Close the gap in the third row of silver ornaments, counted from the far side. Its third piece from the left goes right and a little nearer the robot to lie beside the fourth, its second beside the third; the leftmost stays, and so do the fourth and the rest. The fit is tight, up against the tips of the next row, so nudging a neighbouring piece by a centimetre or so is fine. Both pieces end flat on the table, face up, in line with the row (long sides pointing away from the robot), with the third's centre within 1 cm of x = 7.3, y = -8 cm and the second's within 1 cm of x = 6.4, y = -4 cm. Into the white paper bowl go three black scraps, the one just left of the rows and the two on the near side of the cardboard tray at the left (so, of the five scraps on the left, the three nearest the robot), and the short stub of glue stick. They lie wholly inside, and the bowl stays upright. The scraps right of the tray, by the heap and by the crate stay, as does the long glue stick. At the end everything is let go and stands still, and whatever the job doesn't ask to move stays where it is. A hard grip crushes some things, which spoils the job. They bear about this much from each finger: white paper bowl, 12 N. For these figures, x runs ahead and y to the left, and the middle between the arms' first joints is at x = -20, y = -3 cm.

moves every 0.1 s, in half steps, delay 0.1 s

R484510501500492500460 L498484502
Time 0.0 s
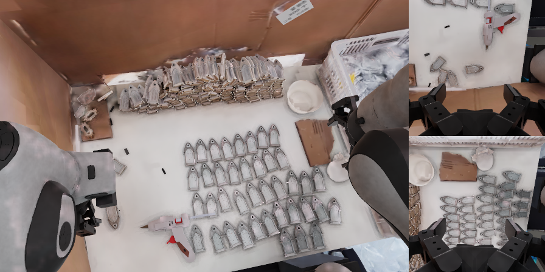C571 R573648302499600502522503402085e600565185 L445653272499600496521496402085e463564158

R467520500500482500460 L495466505
R433540500500464500460 L492434509
R404562500498450500466 L488406508
R371586502498434500481 L482378509
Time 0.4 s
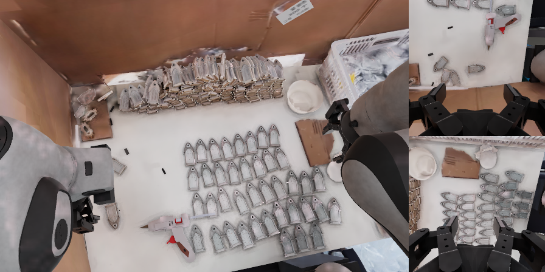C571 R569649302499600504531504405047e601565186 L445649274499600497521497402085e463564158

R351604502496424499491 L476360510
R338614504494418499500 L473352511
R336616504492414499500 L469352512
R334616505492414499500 L469360514
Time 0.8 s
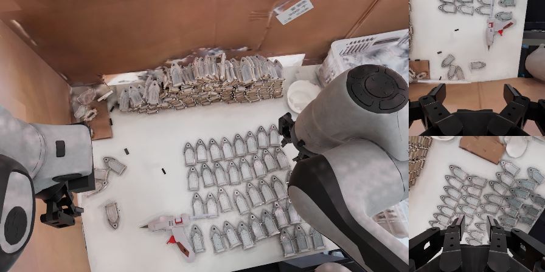C571 R549661302499600505563504423033e600561197 L444629276500600498521498402085e463564158

R334612507492414499500 L468370516493502503500
R331610511492414499500 L472394519491502502500
R331610513492414499500 L474414521489502502500
R331610513493414497500 L476440520489502502500
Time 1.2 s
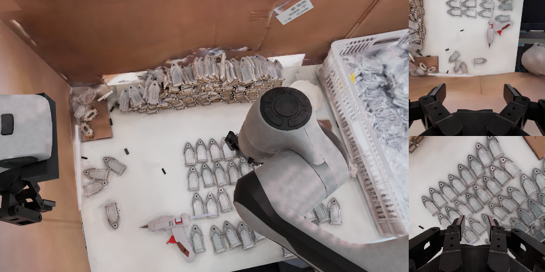C571 R526675301499600504590503457033e591557217 L442609277499600500522500402085e463563160

R330612515494414497500 L478456518490502500500
R334612515497412495500 L479470512490502500500
R336612518497412495500 L480476508490502500500
R358602518497412495500 L483482505491502502500
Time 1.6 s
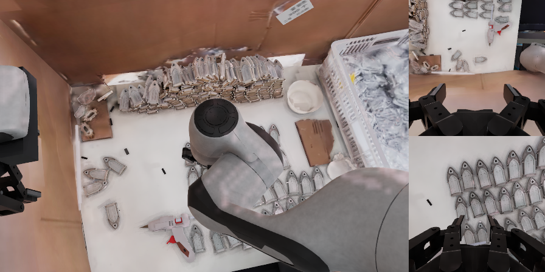C571 R502689301498600501600502499033e576560235 L441601279500600499522499402085e462562165

R377592517498412498500 L483486503491504502500
R391588518498428498500 L485492503491504502500
R399586518500444498500 L486496501491502502500
R408586513500464498500 L486498501493502503500
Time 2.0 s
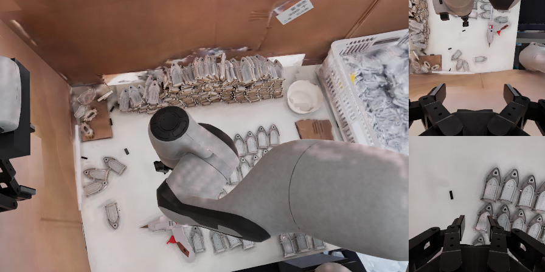C571 R485701302499600500593501538033e563568249 L440599279500600499521499402085e461561166

R415588510500478500500 L486500501493502503500
R433580510500488500500 L486500499493502503500
R449570511502492498500 L486500499493502503500
R467554514 L487500502494502501500
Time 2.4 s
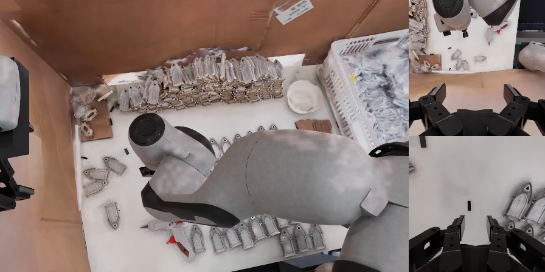C571 R474711301499600499588501548033e555576257 L440599279499600498521498402085e461561167

R477542514 L491500502
R484532511 L495500503
R486526510
R490522508
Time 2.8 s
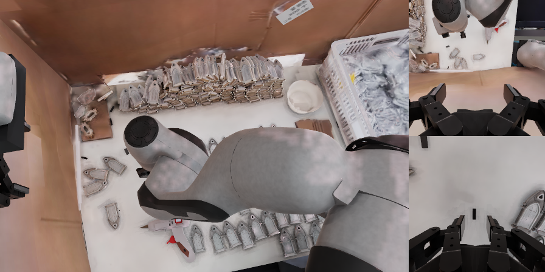C571 R471716302500600498587501549033e551580259 L438599280499600496521496402085e461560169

R492518509
R492516509 L503500496
R492516509 L503500496
R493516507 L503500496
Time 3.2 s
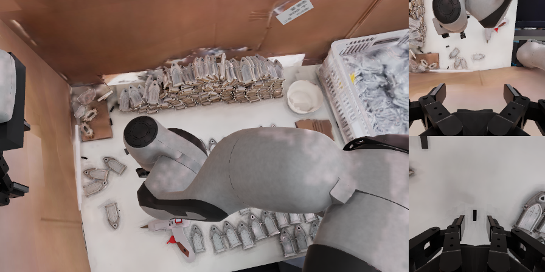C571 R471717302500600499587501549033e550580260 L438599280499600495521496402085e461560169

R493516505 L503500496
R495512503 L503500496
R498506502 L503500496
L503500496
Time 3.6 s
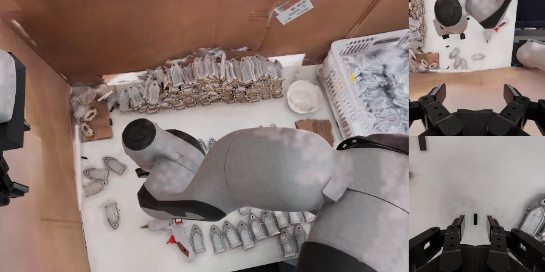C571 R470719303500600500587500549033e549582260 L438599280499600495521496402085e461560169

R502496502 L503500496
R502494500 L503500496
R502496500 L503500496
R502496498
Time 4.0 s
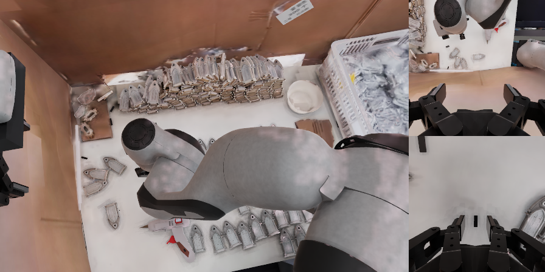C571 R470719303500600500587500549033e549582261 L438599280499600496521496402085e461560169

R504496499 L502504498
R504496499 L502504498
R504496499 L502506498
R504496499 L502506498
R504496499 L502504500
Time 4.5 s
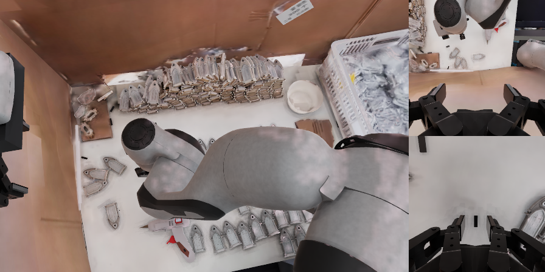C571 R470719303500600500587500549033e549582261 L438599279499600496521496402085e461560169

R504496499
R502496498
R504496499
R504496499
R504496499
R504496499
R505498497
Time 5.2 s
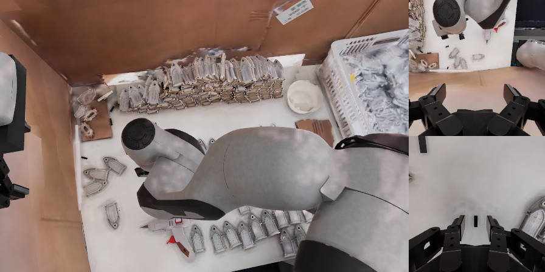C571 R469719303500600500587500549033e549582261 L438599279499600495520496402085e461560168

R505500497
R505500497
hold
hold
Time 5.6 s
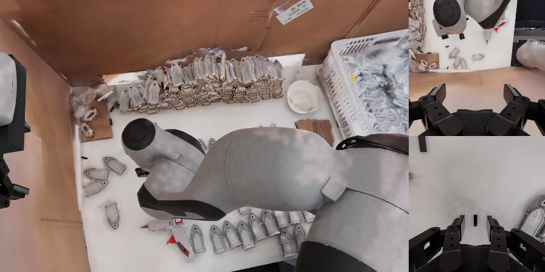C571 R470719303500600500587499549033e549582260 L438599279499600495520496402085e461560168

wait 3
R494504499
R490510498
R490516498
R490522498
R490528498
R490532498
R488534500
R486534501
